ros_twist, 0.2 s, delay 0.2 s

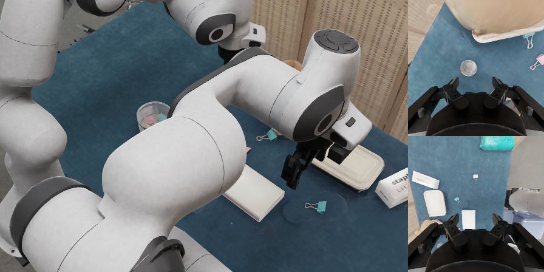R 330 -244 304, -2 -2 -100, -100 -3 2, 85. L 598 186 61, 1 1 -100, -76 -65 -2, 85. Camera -255 -526 1178, 45 43 -78, 69 -72 0

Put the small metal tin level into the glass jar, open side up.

right_twist: {linear: {x: 0.000, y: 0.000, z: 0.000}, angular: {x: 0.00, y: 0.00, z: 0.00}}
right_gripper: {position: 0.085}
left_twist: {linear: {x: 0.017, y: 0.005, z: -0.017}, angular: {x: 0.02, y: 0.02, z: -0.50}}
left_gripper: {position: 0.080}
